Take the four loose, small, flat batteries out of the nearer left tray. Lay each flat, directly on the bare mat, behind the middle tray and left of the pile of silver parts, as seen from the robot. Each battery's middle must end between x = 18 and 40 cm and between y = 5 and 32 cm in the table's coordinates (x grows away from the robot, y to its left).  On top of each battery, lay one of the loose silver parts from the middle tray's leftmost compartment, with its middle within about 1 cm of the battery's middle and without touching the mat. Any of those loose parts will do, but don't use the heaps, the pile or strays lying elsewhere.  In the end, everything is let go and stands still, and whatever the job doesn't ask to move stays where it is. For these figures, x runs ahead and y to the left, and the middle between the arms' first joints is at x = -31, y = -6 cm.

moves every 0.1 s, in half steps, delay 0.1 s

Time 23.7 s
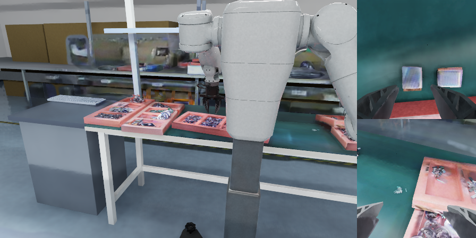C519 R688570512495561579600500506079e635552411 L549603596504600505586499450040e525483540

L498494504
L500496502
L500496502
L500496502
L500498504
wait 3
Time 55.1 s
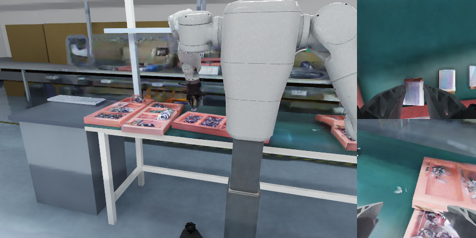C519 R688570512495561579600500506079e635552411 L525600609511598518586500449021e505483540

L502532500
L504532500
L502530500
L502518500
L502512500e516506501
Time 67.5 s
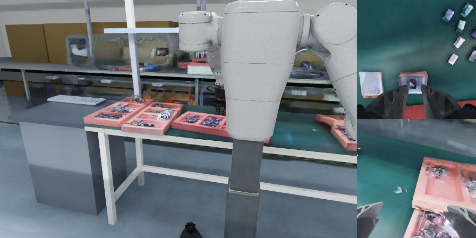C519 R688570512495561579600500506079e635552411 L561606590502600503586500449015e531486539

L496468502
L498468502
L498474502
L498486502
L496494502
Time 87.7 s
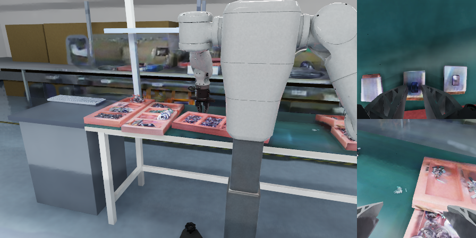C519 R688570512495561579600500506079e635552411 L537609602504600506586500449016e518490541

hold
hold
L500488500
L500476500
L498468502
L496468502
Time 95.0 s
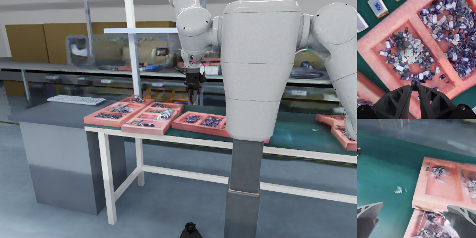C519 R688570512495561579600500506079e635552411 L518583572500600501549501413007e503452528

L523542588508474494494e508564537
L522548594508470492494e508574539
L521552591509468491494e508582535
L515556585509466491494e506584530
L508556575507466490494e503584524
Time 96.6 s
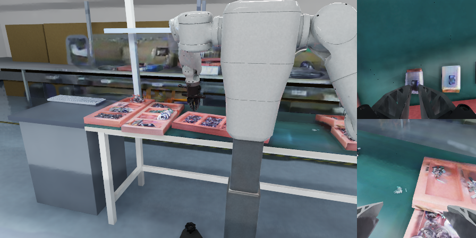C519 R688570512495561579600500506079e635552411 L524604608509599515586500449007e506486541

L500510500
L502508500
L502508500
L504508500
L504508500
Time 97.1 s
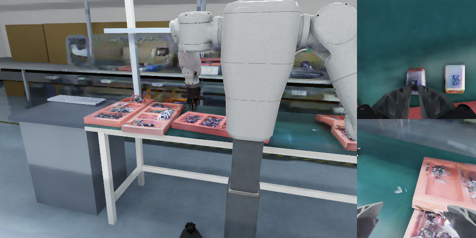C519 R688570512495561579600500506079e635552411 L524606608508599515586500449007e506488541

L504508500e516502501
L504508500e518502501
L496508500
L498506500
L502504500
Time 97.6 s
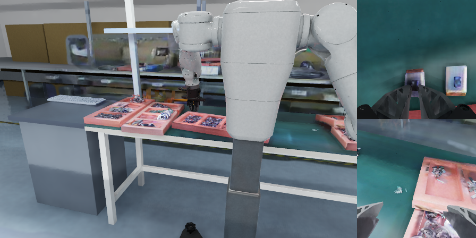C519 R688570512495561579600500506079e635552411 L524608607508599515586500449007e509489541

L502504502
L502502502500500498514
L502502500500500498510
L500500500500500500506
hold
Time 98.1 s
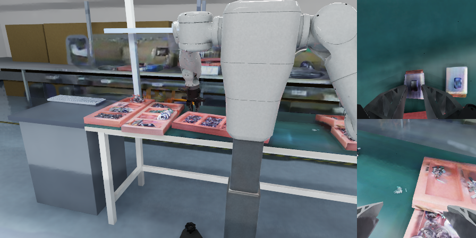C519 R688570512495561579600500506079e635552411 L524609608509599515586500449017e509489541

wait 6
L500488500e498488500
L498456500e494456498
L496418496e487422491
L491398491e481404483
L491406485e481412479
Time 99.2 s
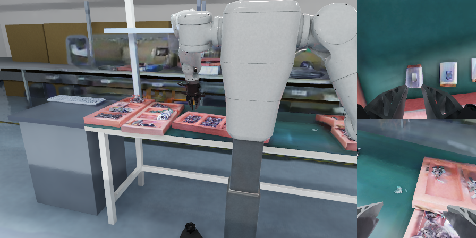C519 R688570512495561579600500506079e635552411 L523598607509599514586500449016e507481540

L493438486e485440483
L496472492e492472492
L498494496
hold
hold
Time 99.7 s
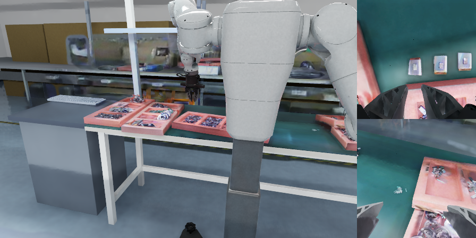C519 R688570512495561579600500506079e635552411 L522588605508599515586500449016e505470537

hold
hold
hold
hold
hold
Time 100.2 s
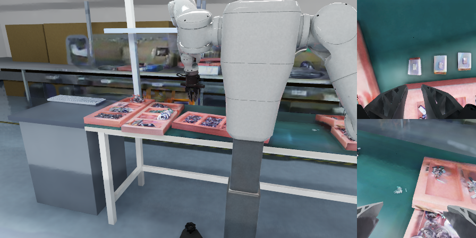C519 R688570512495561579600500506079e635552411 L522588604509599515586500449016e505470537

hold
hold
hold
hold
hold
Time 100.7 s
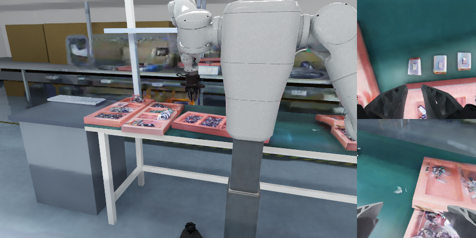C519 R688570512495561579600500506079e635552411 L522588604509599515586500449016e505470537

done
